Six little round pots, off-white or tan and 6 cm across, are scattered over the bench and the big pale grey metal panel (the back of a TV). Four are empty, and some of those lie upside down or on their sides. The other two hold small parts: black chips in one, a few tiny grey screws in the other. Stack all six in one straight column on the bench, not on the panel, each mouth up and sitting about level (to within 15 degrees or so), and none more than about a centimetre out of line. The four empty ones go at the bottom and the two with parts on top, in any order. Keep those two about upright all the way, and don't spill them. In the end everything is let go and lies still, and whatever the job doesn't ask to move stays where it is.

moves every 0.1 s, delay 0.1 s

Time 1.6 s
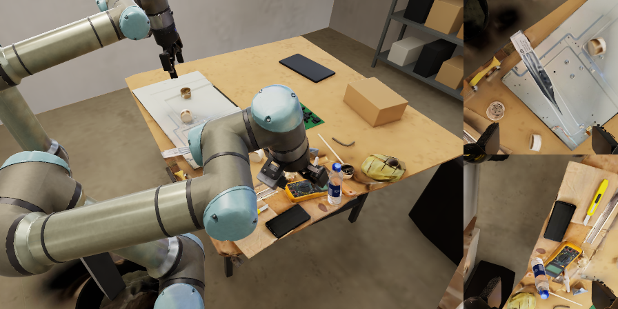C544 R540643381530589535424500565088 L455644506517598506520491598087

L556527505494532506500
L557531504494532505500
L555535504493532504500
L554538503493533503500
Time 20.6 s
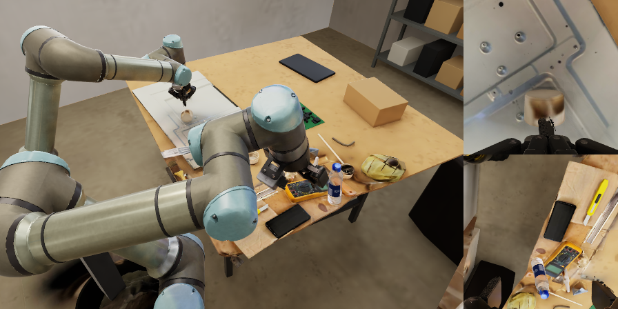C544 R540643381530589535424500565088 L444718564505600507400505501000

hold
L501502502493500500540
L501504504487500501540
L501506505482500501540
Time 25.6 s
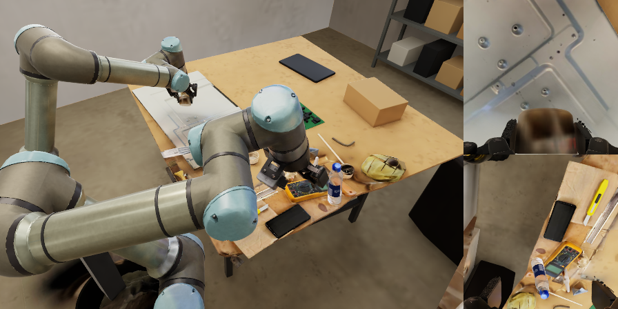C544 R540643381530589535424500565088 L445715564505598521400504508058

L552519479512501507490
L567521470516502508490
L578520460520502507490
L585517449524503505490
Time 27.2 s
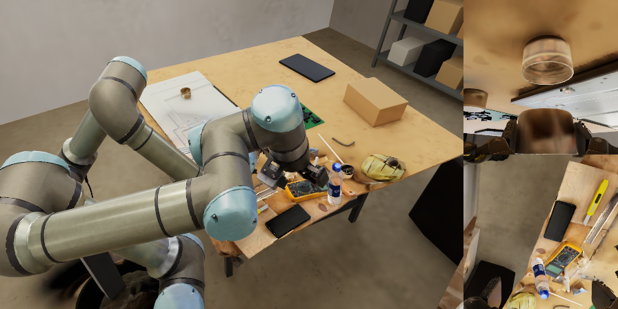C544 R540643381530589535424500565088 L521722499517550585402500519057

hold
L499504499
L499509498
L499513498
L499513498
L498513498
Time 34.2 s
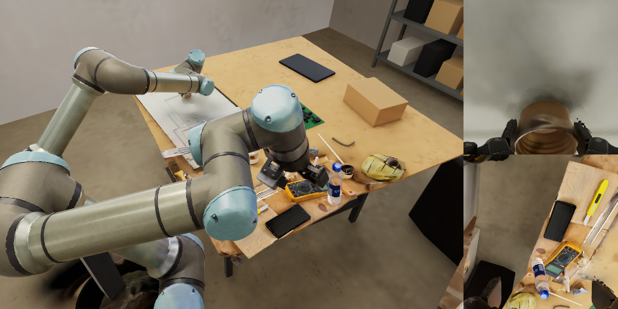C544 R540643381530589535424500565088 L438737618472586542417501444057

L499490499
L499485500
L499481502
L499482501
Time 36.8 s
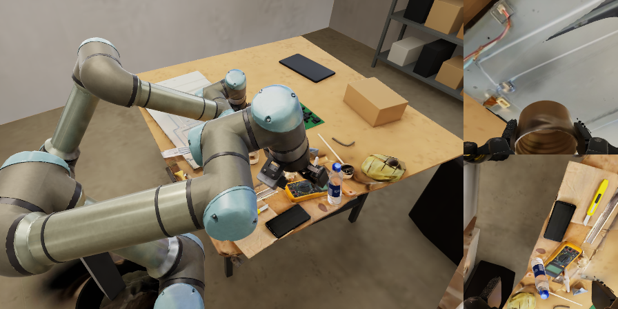C544 R540643381530589535424500565088 L508717538506587549401500514057

L532494401500522500490
L533493382500526500490
L517495426500516500490
L506498467500508500490
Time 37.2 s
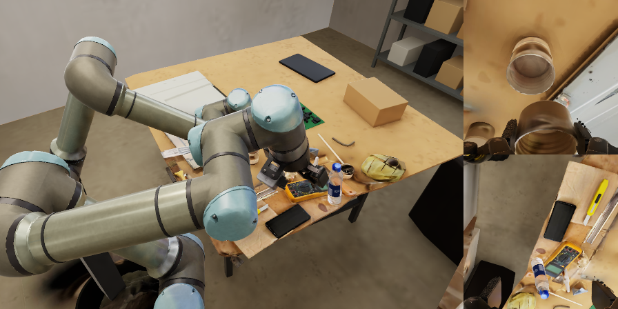C544 R540643381530589535424500565088 L520715502520587546408500540057

L502499492
hold
hold
hold
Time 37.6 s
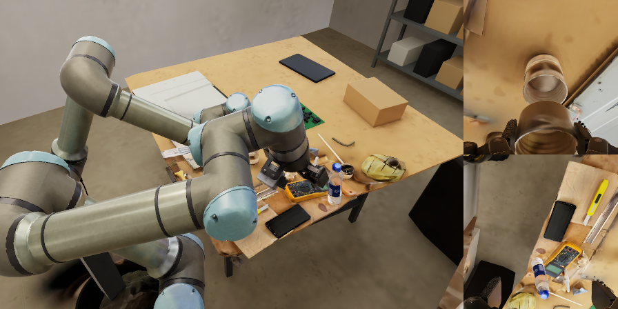C544 R540643381530589535424500565088 L521715497522587545410500544057

L500506500
L500512500
L499517501499500500490
L499518500498500501490
L499518501
L499519500498499501490
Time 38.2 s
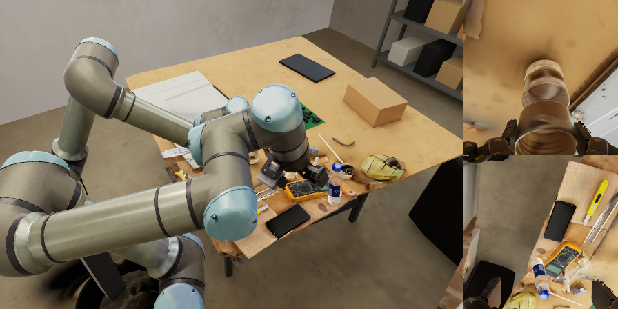C544 R540643381530589535424500565088 L521720497522587544410500544057

L499514501
L499512500
L499507500500500500530
L499505500500500500530
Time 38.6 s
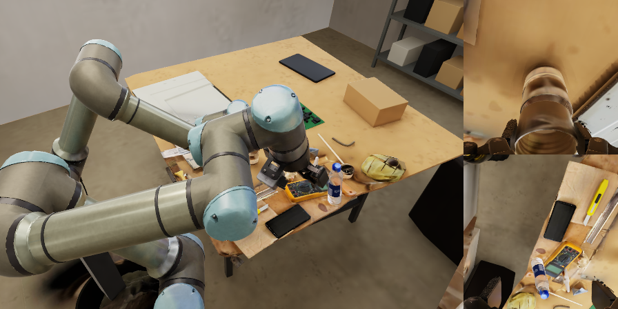C544 R540643381530589535424500565088 L521724498521588543410500543057

L499503500500500500530
L499502500500500500524
L499496500500500500512
L499490500
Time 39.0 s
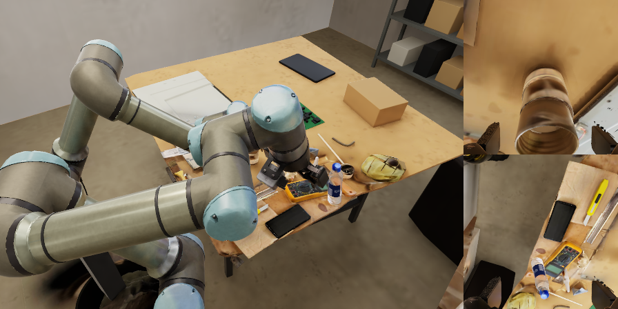C544 R540643381530589535424500565088 L521725498521588543410501543087

L500484500
L501482500
L500482500
L500482500
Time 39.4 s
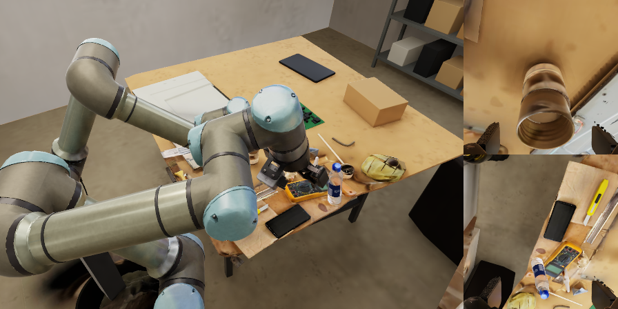C544 R540643381530589535424500565088 L520720498521588543410500543087

L500482500
L500482500
L500482500
L500482500
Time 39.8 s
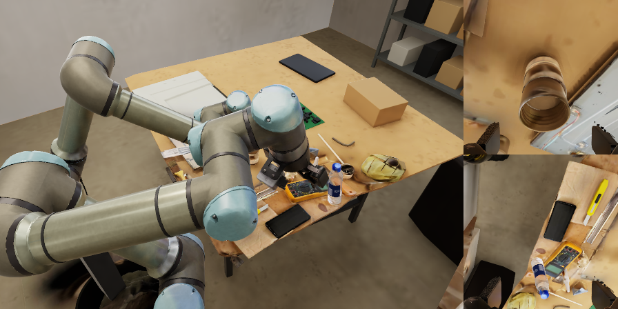C544 R540643381530589535424500565088 L520714498521588543410500543087

L501488500
L500494500
hold
hold
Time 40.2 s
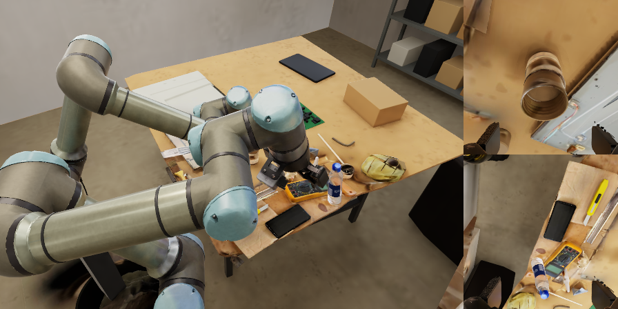C544 R540643381530589535424500565088 L520711498521588543410501543087

hold
L504500502500501500500
L517503508499505501500
L535508516499509501500
L551515525498513501500
L560520533499516500500
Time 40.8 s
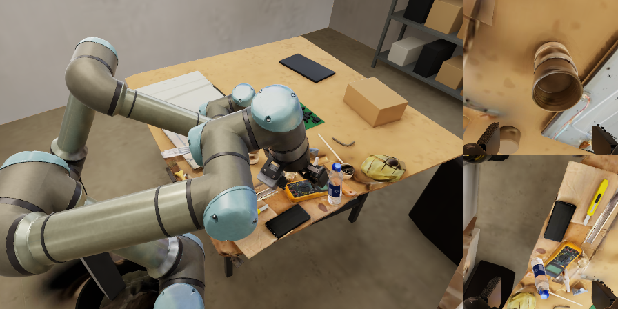C544 R540643381530589535424500565088 L528712501523589540413500550087

L564524541499519500500
L563528545501520499500
L558530547501520499500
L549531546502519498500
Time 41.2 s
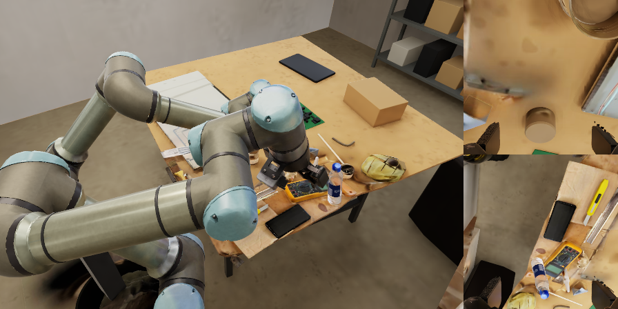C544 R540643381530589535424500565088 L551721515532589533427501569087

L539528542502517498500
L528524533503513498500
L517515521502509499500
L507508510501504499500
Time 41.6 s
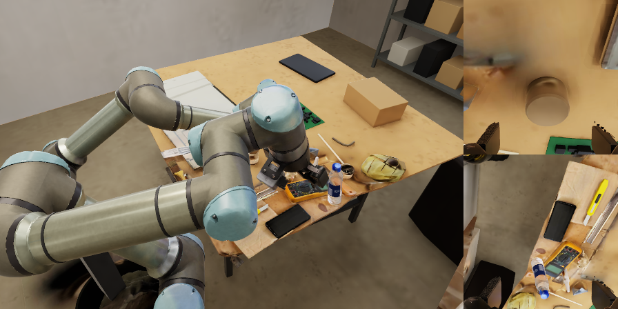C544 R540643381530589535424500565088 L565730529541587528442500582087

L502503503
hold
L500502500
hold
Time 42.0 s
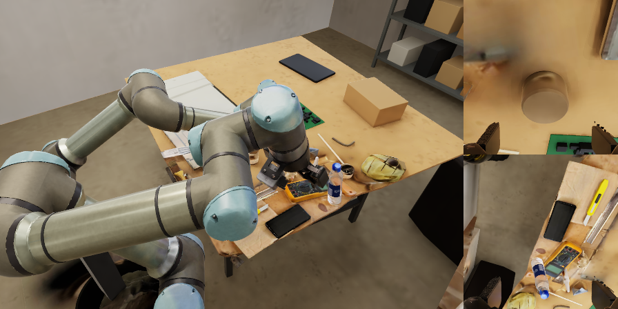C544 R540643381530589535424500565088 L566731531542586528444500583087

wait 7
L500506500
L500512500
L500516500
L499517500
L499517500
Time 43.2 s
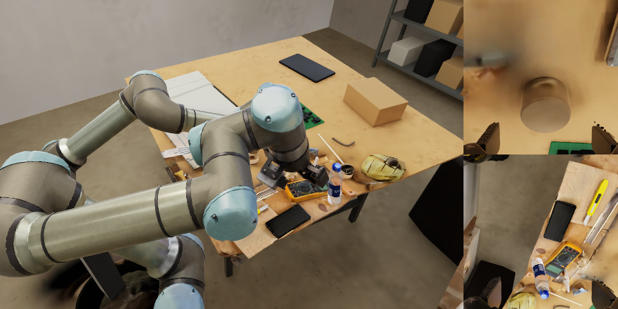C544 R540643381530589535424500565088 L566735531542586528444500583087

L499517500
L499517500
L499517500500500501500
L499512500
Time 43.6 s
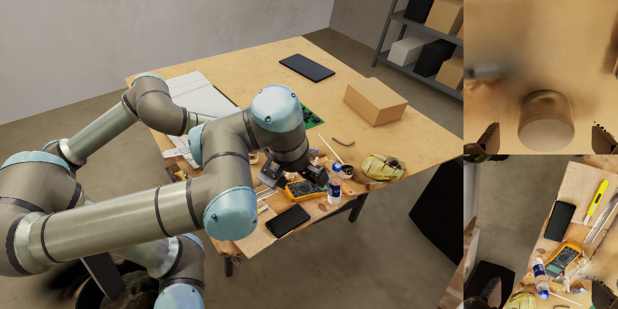C544 R540643381530589535424500565088 L566740531542586528444500583087

L500507500500500501460
L501502500500500500460
L500501500500500500460
L500500500500500500460
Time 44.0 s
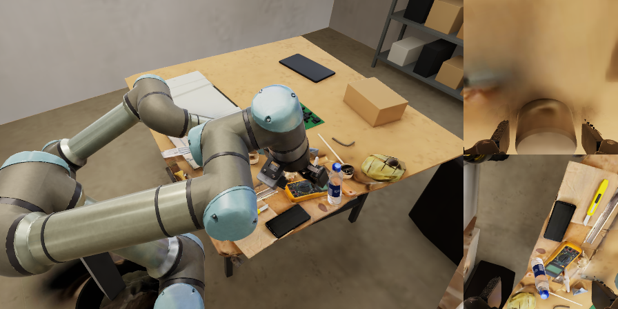C544 R540643381530589535424500565088 L566743531541587528444500583065

L500500499500500500460
L500500499500500500460
L500494500500500500460
L500488500
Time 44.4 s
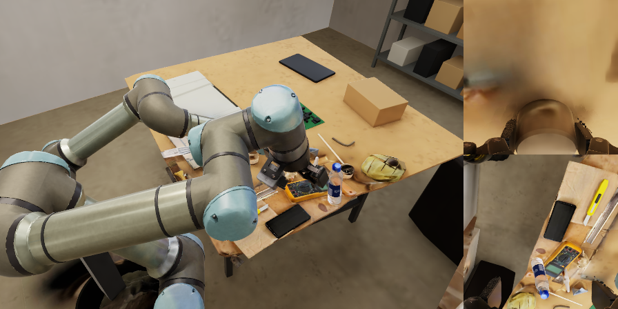C544 R540643381530589535424500565088 L566743531541587528444500583058

L500483500
L501479500
L501480499494499494490
L502480499488497488490
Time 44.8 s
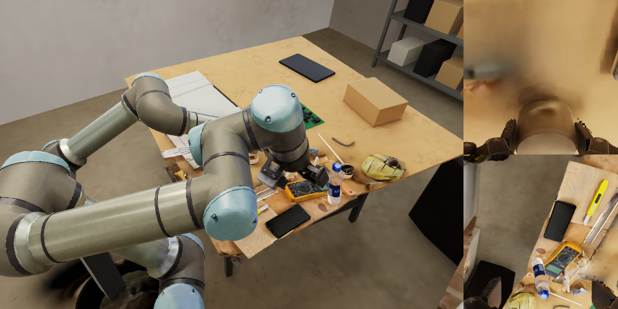C544 R540643381530589535424500565088 L566739531541587527444501583058

L501480499483496484490
L501481499483496485490
L500486500489498490490
L500493500496499496490
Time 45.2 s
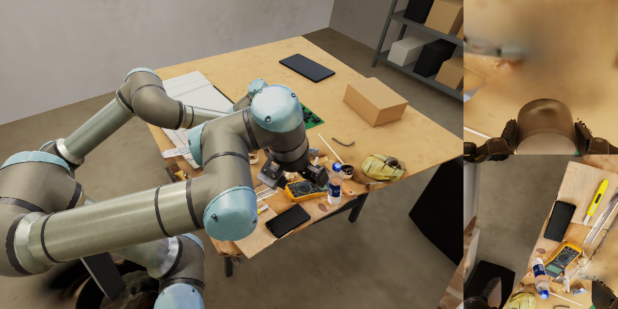C544 R540643381530589535424500565088 L566733530555583513443526578058

L500497500
L500498500
L500498499
L500497500
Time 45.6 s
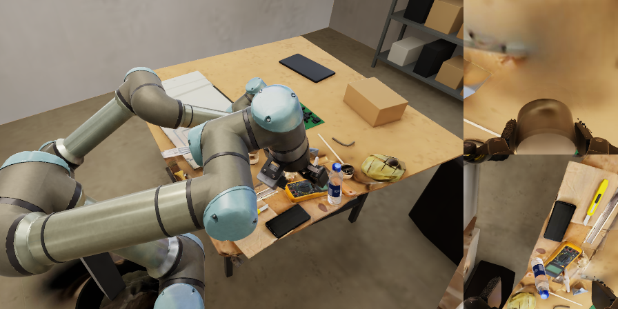C544 R540643381530589535424500565088 L566732531556582512443528577058

L500497500
L500497500
L500497500
L500497500
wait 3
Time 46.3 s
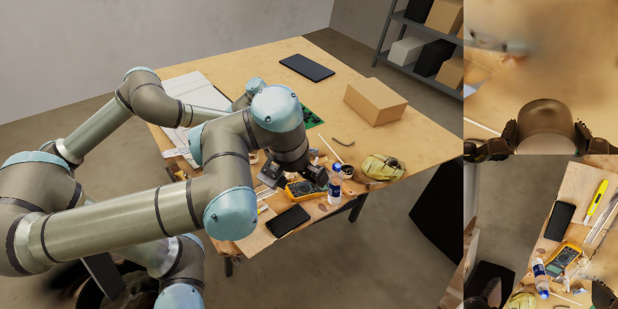C544 R540643381530589535424500565088 L566731531556582512443528577058

hold
L501499499499500499490
L501494499497498495490
L502488499493495491490
L501481498490492487490
L500473496487491484490
L497467494484490481490
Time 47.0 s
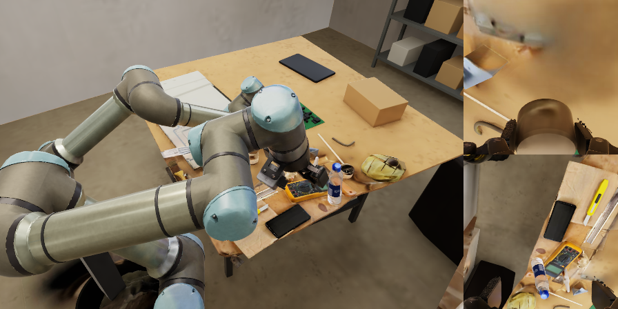C544 R540643381530589535424500565088 L567726530565575509442542570058

L493461493482491478490
L488457490480492477490
L482454488479494477490
L477452485478495478490
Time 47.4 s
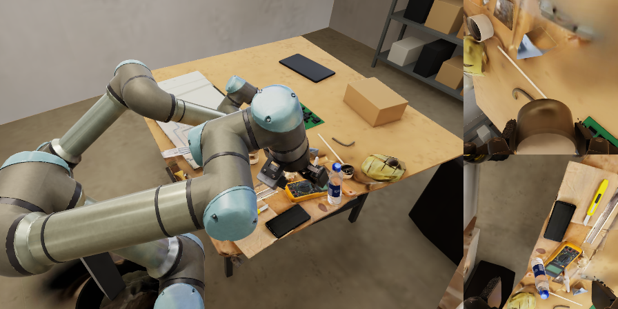C544 R540643381530589535424500565088 L564712527583556501451570551058

L472452482478497479490
L468454480479500481490
L465458479481502483490
L464462479483503485490
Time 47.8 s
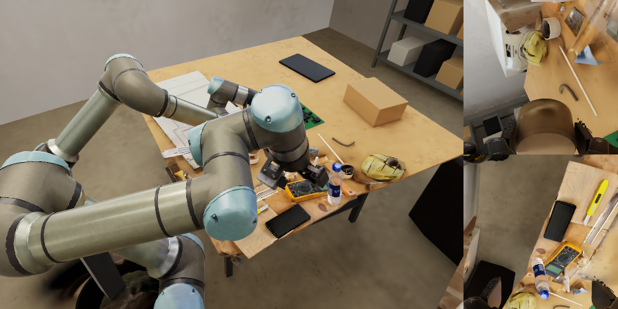C544 R540643381530589535424500565088 L554695520594532492471592528058

L466468479486503487490
L470474482488504490490
L477482486492503493490
L485489491495502496490
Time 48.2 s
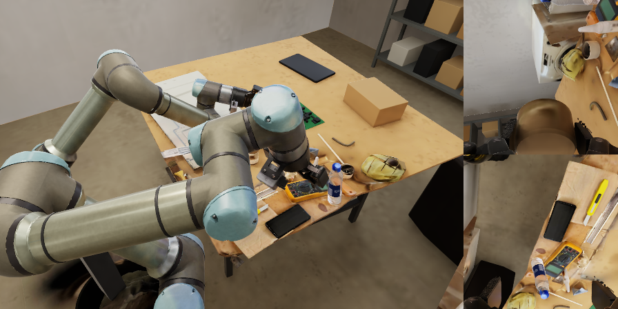C544 R540643381530589535424500565088 L542684513597515483487598512058

L493496496
L498499499
hold
hold
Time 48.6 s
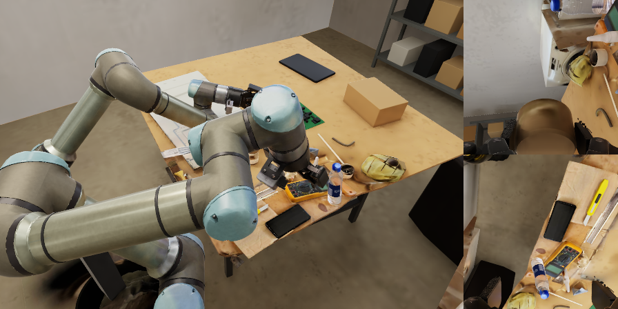C544 R540643381530589535424500565088 L539682511598512482489599510058

hold
R501500502
R502499506502501503500
R505498513504503506500
R508496521507504509500
R511496528509506511500
R512496535510507515500
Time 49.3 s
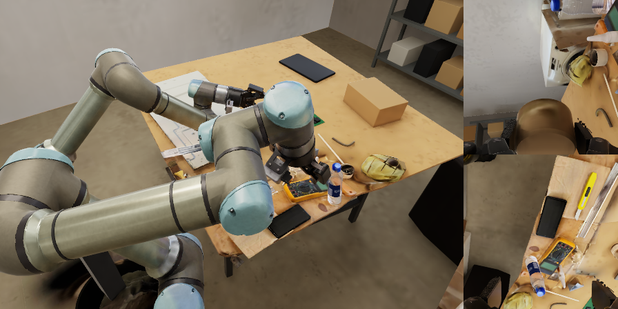C544 R542642386525589539427491568088 L539682511598512482489599509058

R514497541511509518500
R515498548511509521500
R516500553511511524500
R516502559510512527500
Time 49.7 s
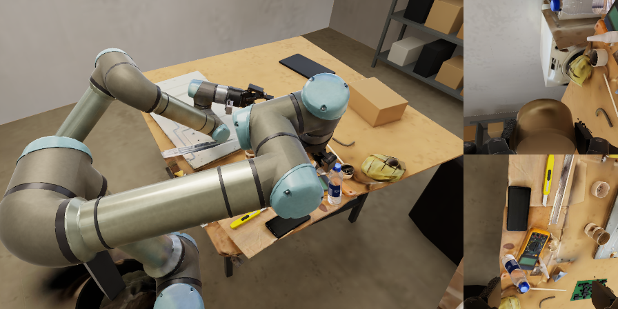C544 R547642401509587549440465572088 L539682511598512482489599509058

R516505563509513530500
R515508568507513532500
R513512571505513534500
R510516574502513535500
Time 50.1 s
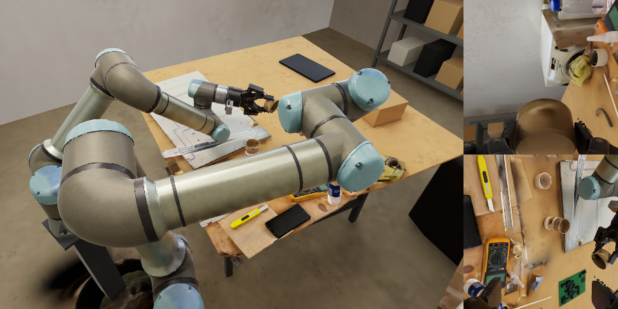C544 R553644424486580559470440574088 L539682511598512482489599509058

R507521575500513536500
R504525577498513536500
R501529576496513536500
R498532576494512536500
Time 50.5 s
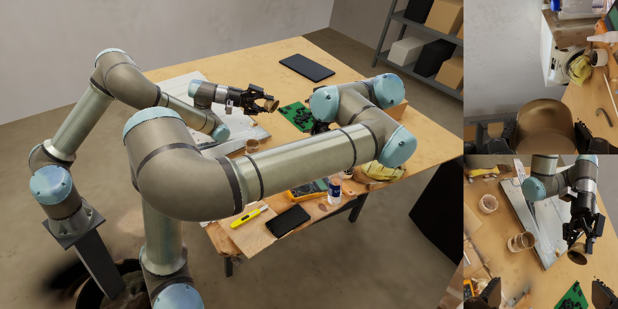C544 R555651451463568563512436576088 L539682511598512482489599509058

R494535573492511535500
R491538570490510533500
R488540565489509531500
R487539559489507529500
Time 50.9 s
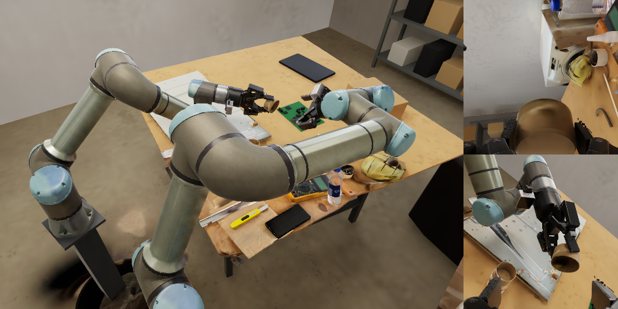C544 R553664478445554563546457577088 L539682511598512482489599509058

R485537553489506527500
R485534546490505523500
R486531539490505519500
R488526531492504516500
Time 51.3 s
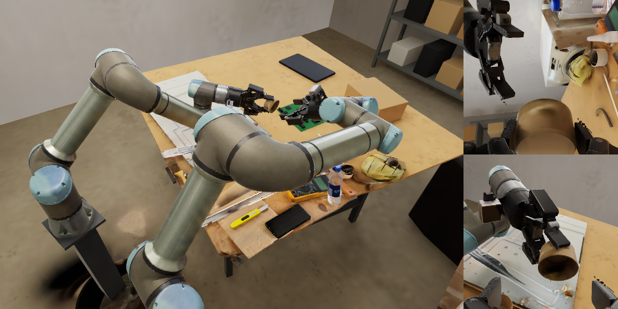C544 R548677496434543562562485577088 L539682511598512482489599509058

R490520523494503512500
R493512514497501507500
R497506507498500503500
R500501502
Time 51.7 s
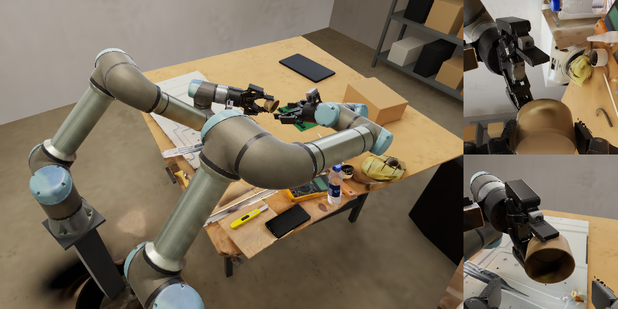C544 R545684504430538561566499575088 L539682511598512482489599509058

hold
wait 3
R496500504
R492500507
R489499510
